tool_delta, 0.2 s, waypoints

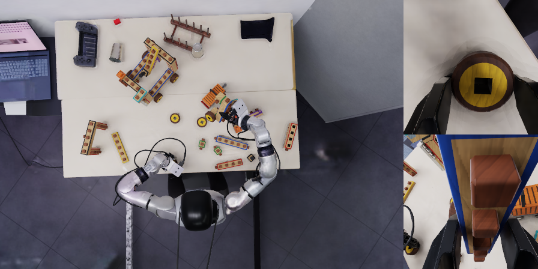R 96 1260 158, -75 52 42, 64 37 68, 31. L -147 1490 -77, 21 97 -16, -59 0 -80, 51. Camera 1505, 0 100 5, 100 0 0

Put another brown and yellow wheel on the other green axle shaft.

R500500500500500500469 L500500500500500500459
